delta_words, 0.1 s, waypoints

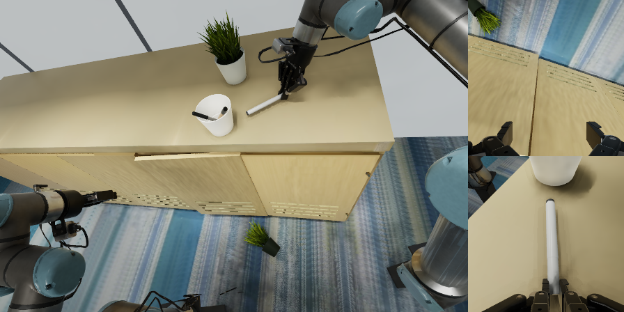R 26 527 557, -42 89 -16, -35 0 94, 14. L -587 548 267, -8 89 45, -98 1 -17, 88. Camera 1394, -22 82 54, 97 26 0

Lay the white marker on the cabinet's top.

R down 4 tipaway 0 close 14
